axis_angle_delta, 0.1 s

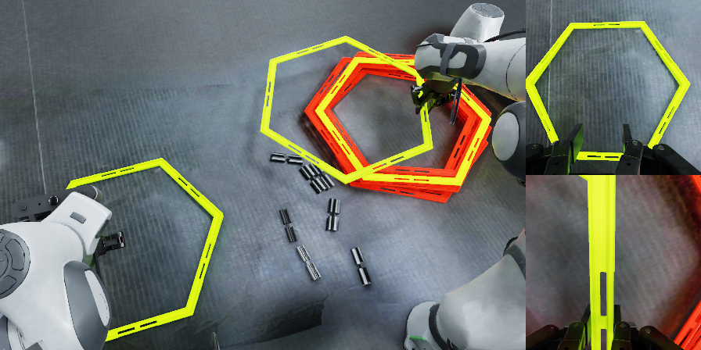R 534 -622 129, -1 3 -100, -54 -84 -2, 25. L 444 321 341, 36 -1 -93, -16 -99 -5, 46. Camera 123 123 1029, 42 -20 -89, -44 -90 0

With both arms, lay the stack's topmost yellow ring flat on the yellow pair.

right position: -1.3 4.7 0.2; rotation: -0.61 0.04 -0.79 2.5; gripper: 0.0
left position: 4.3 -1.9 -1.7; rotation: 0.13 0.34 -0.93 4.7; gripper: 4.6
